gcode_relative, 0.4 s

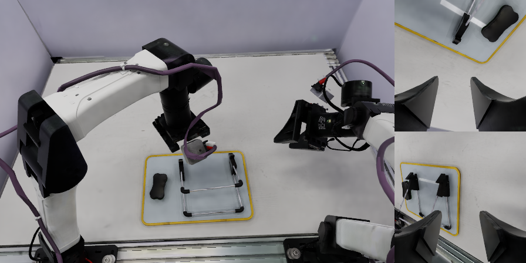R 254 -237 127, 47 54 -70, 6 -81 -59, 52. L 257 46 152, -17 -8 -98, -49 87 2, 44. Camera -125 -4 719, 58 0 -82, -3 -100 -2

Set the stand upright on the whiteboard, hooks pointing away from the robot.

M2
